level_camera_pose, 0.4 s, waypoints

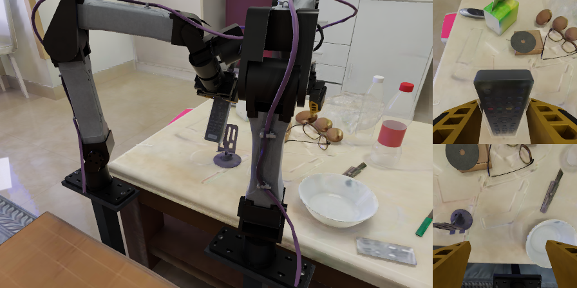R 185 314 720, 15 95 26, 88 -1 -47, 90. L 17 321 799, 26 74 62, 92 1 -40, 47. Camera 527, 0 51 86, 100 0 0
R546578430515595526588499453090 L504580450526574562592501460047

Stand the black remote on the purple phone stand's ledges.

R549573433522591535588497452091 L508584452533573560591493459004
